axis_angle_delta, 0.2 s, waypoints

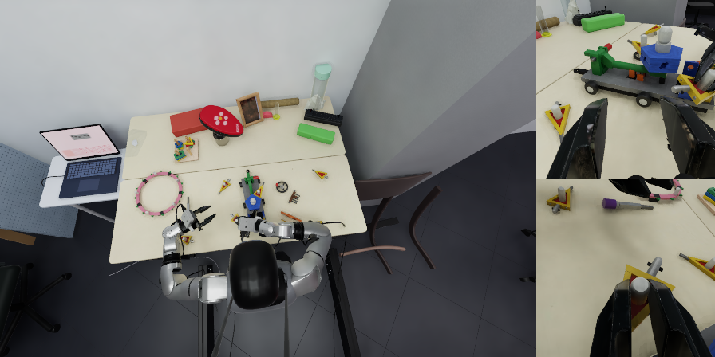R 234 86 97, 35 85 -40, 93 -25 26, 12. L 276 188 121, 49 -86 -14, -87 -49 0, 37. Camera 45 -41 994, 38 -2 -93, -9 -100 -2

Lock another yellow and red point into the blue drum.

right position: 1.1 -2.8 2.0; rotation: -0.23 -0.78 0.59 7.8; gripper: 0.0
left position: 0.0 0.0 0.0; rotation: 0.53 0.10 -0.84 0.1; gripper: 3.8
